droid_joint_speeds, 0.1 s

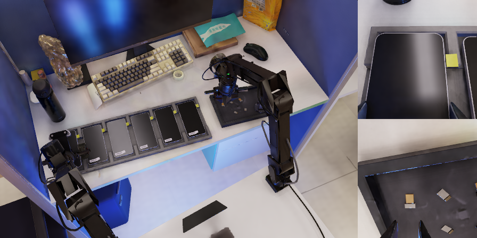R joints -2 113 84 -58 1 23, 376 -307 44, 2 0 -100, -40 -92 0, 20. L joints 10 109 59 8 12 15, 482 328 29, 72 -13 -69, -20 -98 -2, 76. Camera -226 225 1209, 45 -24 -86, -48 -88 -1

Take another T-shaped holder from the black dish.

[0.00, 0.00, 0.00, 0.00, 0.00, 0.00, 0.76, 0.00, 0.04, -0.01, 0.04, 0.00, 0.00, 0.30]
